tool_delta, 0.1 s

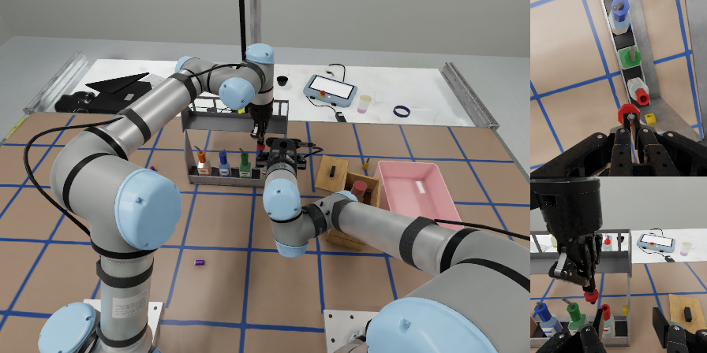R 57 626 596, 5 47 88, 100 1 -6, 58. L -6 676 703, 0 100 0, 32 0 95, 7. Camera 949, 1 78 63, 100 -1 0

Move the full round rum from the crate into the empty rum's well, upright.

R499506507499498499499 L500500500500500500494
